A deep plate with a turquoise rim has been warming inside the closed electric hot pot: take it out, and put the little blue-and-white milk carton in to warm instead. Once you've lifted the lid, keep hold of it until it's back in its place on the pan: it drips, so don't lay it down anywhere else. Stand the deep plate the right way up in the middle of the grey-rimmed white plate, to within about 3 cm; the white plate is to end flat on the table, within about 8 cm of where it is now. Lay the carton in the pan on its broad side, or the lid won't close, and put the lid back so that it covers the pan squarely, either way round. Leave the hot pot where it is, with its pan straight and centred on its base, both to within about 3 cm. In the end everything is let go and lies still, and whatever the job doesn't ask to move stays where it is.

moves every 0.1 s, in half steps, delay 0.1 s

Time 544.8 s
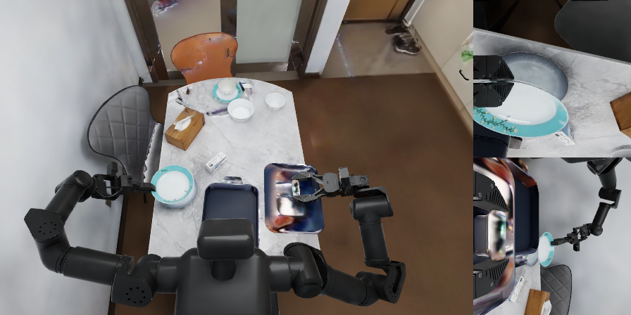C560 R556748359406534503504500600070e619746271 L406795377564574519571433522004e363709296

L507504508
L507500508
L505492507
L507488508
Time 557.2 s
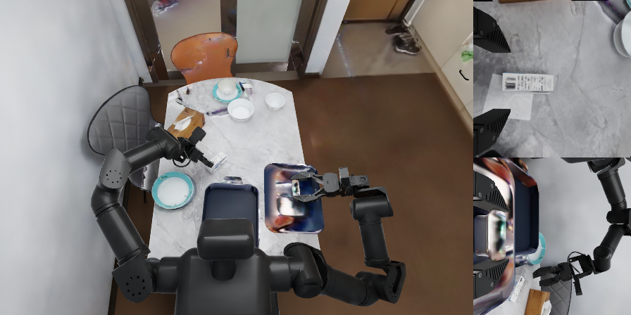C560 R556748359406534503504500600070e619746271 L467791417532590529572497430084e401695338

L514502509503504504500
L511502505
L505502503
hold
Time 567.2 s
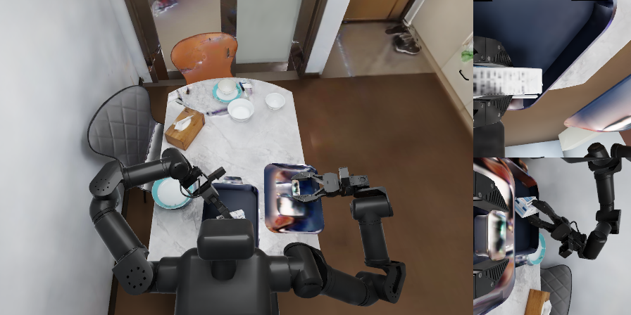C560 R556748359406534503504500600070e619746271 L499777334561559447519424438039e393711336

L500520500
L500518500
L499518502
L500520500
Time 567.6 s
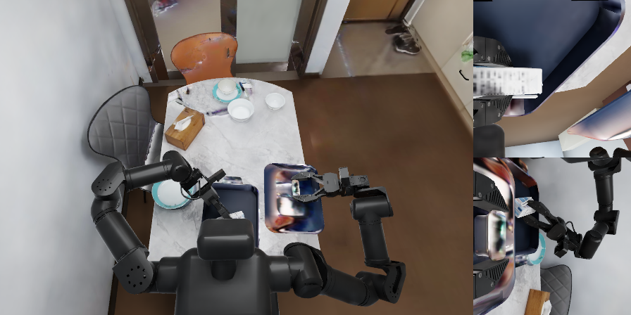C560 R556748359406534503504500600070e619746271 L499781334561559446519424438039e393713337

L501518503
L500518500
L500518500
L500516500
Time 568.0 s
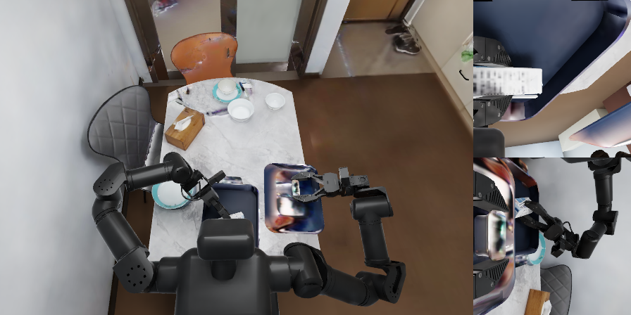C560 R556748359406534503504500600070e619746271 L499784334561559446519424438039e393715337

L500510500
L499504502
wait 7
L497496512500500500516
L492494525500500500516
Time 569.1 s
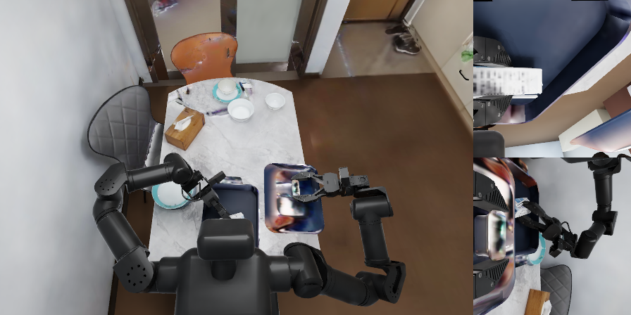C560 R556748359406534503504500600070e619746271 L499785335561558446519423438039e394715337

L488486539500500500514
L484484541502500501507
L475460541
L468436538
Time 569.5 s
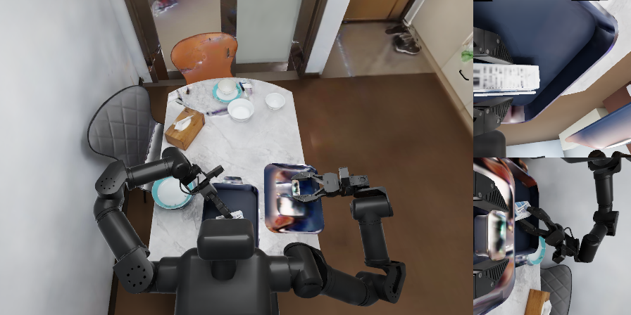C560 R556748359406534503504500600070e619746271 L496781341560558445518423439053e395713338

L472434535
L475448528e492484494
L486474515e495498497
L496492509
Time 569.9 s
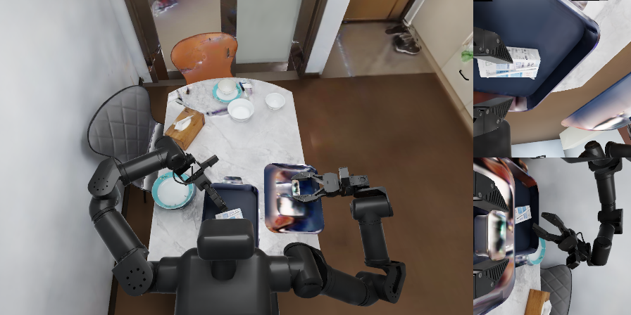C560 R556748359406534503504500600070e619746271 L491770346560559446518424438053e393708337

L497504501
L497504501
L498504499
L498504499
L498504499
L497506501
L497506501
hold
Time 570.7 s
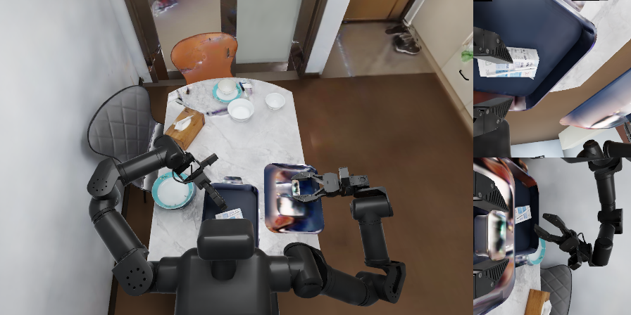C560 R556748359406534503504500600070e619746271 L491769347561559446518424438053e393708336

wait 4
L479486503
L456472508
R484500497 L443464512
R470500492 L439464510
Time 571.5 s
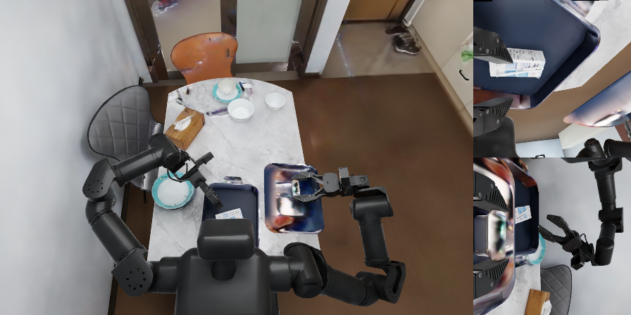C560 R556748359406534504504500600070e619746271 L485767348561558446519423439053e390707334

R461502488e503490490 L438464512
R477504493e506488492 L463478507
R466504488 L461484508
R447502485 L441484507
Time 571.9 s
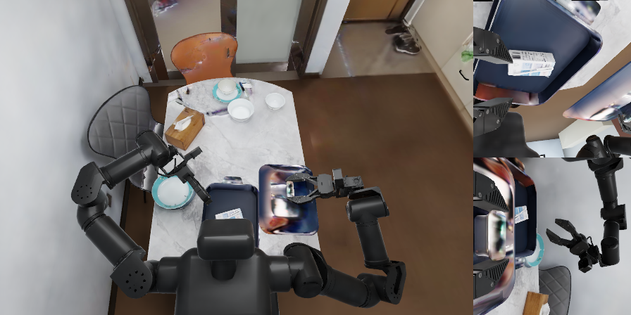C560 R549748358406534504504500600070e619745270 L473761350560558446518424438053e384704329

R434502477 L431480513
R456504485 L457486506
R454504484 L456492508
R443504485 L440494509
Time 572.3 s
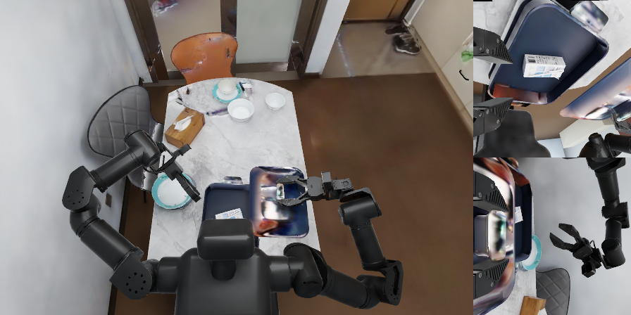C560 R540748355406534504504500600070e618746269 L463758352561558446519424438053e380703325

R430504475 L431494513
R454504484 L455494509
R452502483 L454494511
R441502484 L440494513
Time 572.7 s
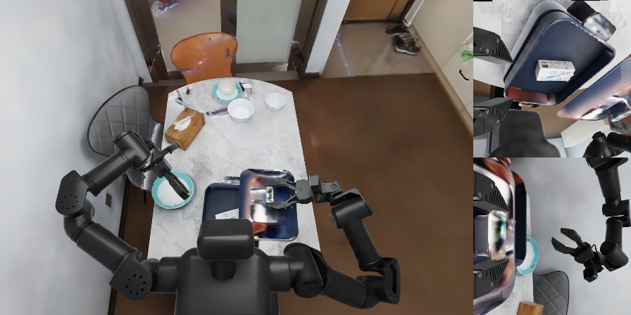C560 R528749353406534505505500600070e618746269 L450757354560558446518424438053e376703320

R427502476 L429496514
R454502484 L456498508
R453502482e497508514 L470498507
R439502484e498508523 L467496508
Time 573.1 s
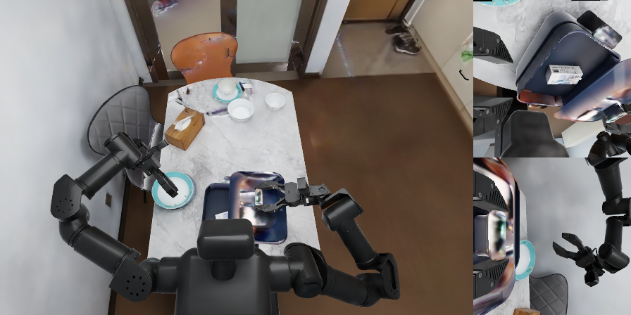C560 R518750350406535504504500600070e618746272 L440757356561558446519424438053e374703317

R426500475 L460496509
R427506476 L475496506
R429510477 L492498503
R432512476 Le507482504
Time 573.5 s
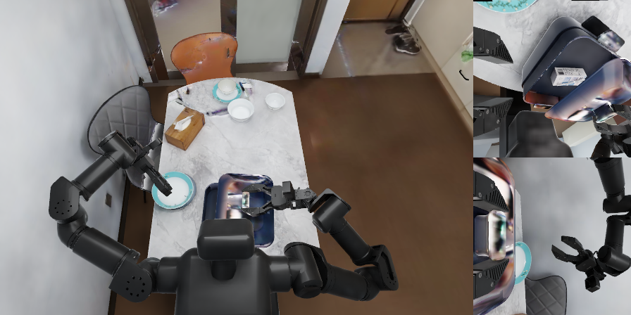C560 R504751346406534504505500600070e618747277 L435756357561558446519424438053e373702316

R441528480 Le507478504
R451540483
R460538485
R475534488
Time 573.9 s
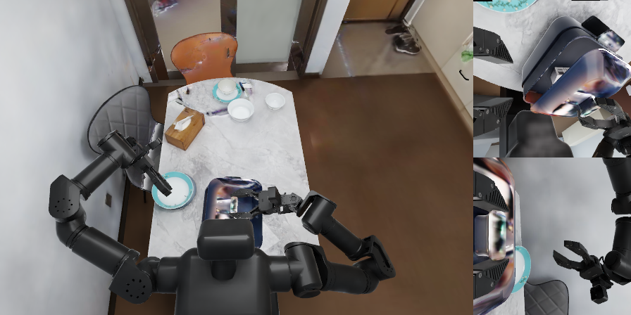C560 R494757343406535504504500600070e618747282 L434756357561558446519423439053e374700316

R486530493
R493528496 Le507484504
R494522495 Le507482504
R495518496
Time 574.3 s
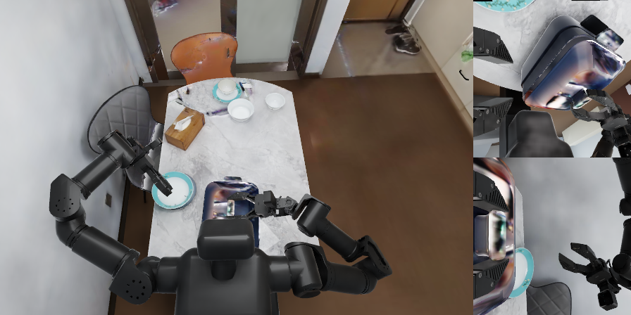C560 R491763343406535504504500600070e617750282 L435756357561558446518424438053e374699316

R495514496
R497512496
R497512496
R499514497
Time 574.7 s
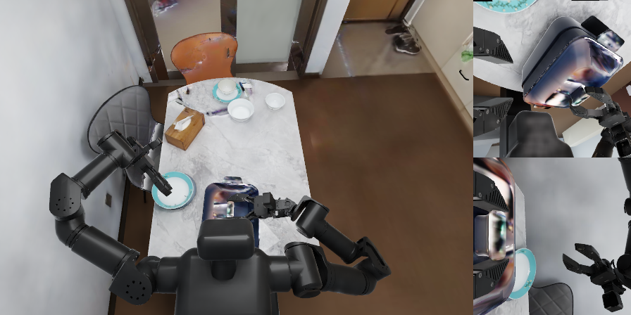C560 R491767342406535504504500600070e616750281 L435756357561559446519424438053e375697316

R499510497e504494502 Le507486504
R496504498e503494504 Le507486504
hold
hold
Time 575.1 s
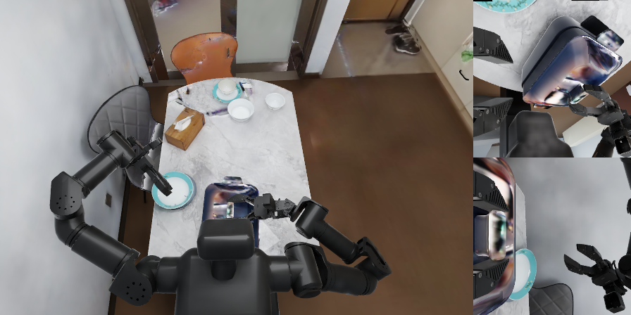C560 R491768342406534503504500600070e617750281 L435756357561559446519424438053e375696316

hold
hold
R501502498500500500539
R501502498500500500539
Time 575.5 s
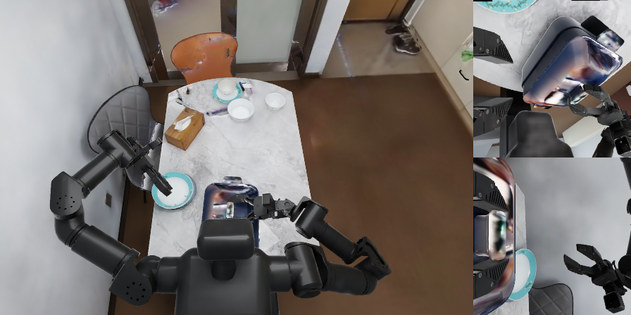C560 R491768342406534503503500600071e617750281 L435756357561559446519424438053e375696316

R500502500500500500535
R502502501501500498519
R500502500500500500506
hold
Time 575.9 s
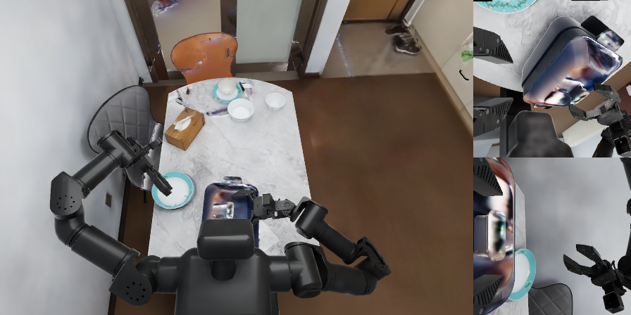C560 R490768342406534503503500600108e617750281 L435756357561559446519424438053e375696316

hold
R503504499
R510486498
R518468500
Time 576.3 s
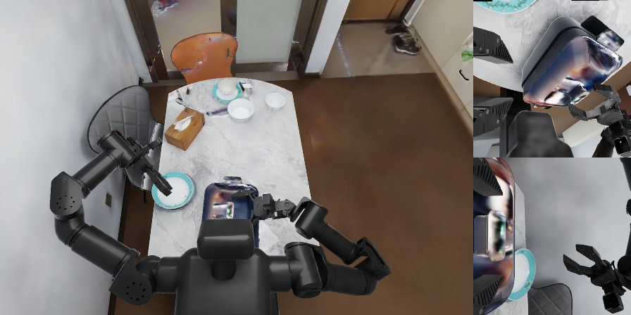C560 R491767342406533503504500600108e617749280 L435756357561559446519424438053e375696316

R529446501
R538432501
R539426501
R541426502
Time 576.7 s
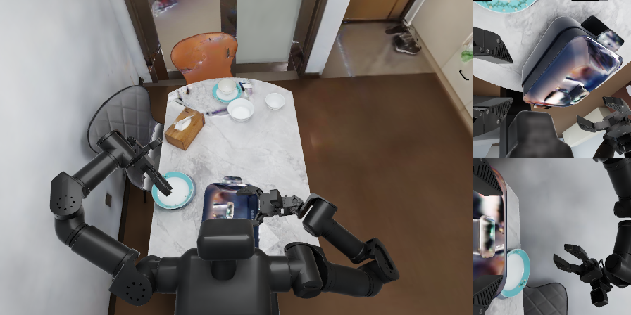C560 R497754342406533503503501600108e620744279 L435756357561559446519424438053e375696316

R532438502
R525452503
R514476503
R505492503
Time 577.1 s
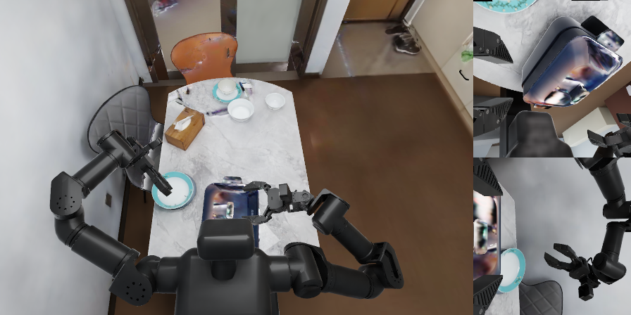C560 R502744342406534503503500600108e621742278 L435756357561559446519424438053e375696316

hold
hold
hold
hold
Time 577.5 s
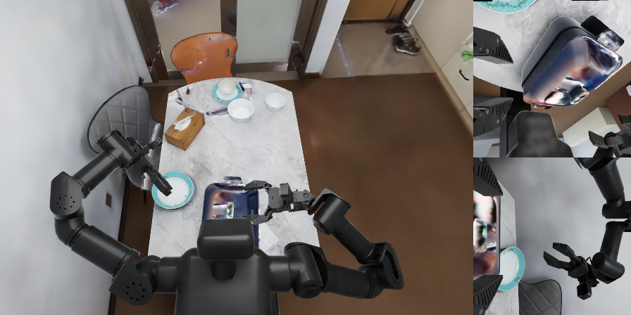C560 R502744342406534503504500600108e621742278 L435756357561559446519424438053e375696316

hold
hold
hold
hold
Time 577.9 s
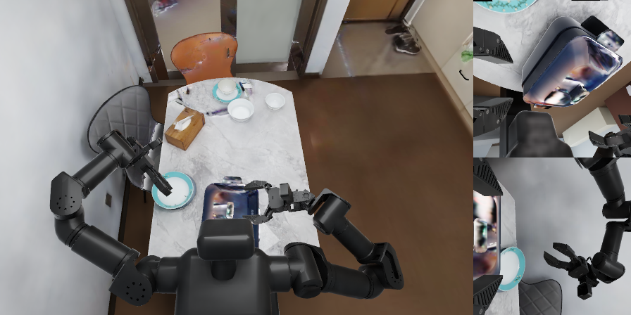C560 R502744342406534503504500600108e621742278 L435756357561559446519424438053e375696316

hold
hold
hold
hold
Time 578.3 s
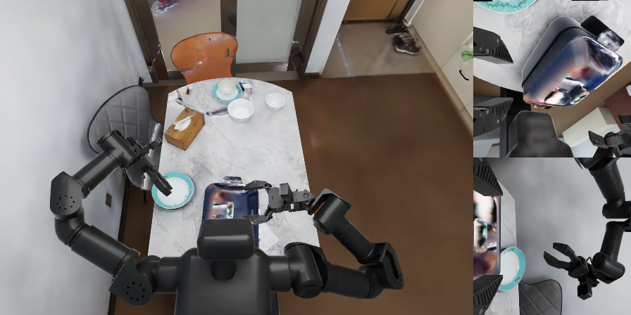C560 R502744342406534503504500600108e621742278 L435756357561559446519424438053e375696316

done
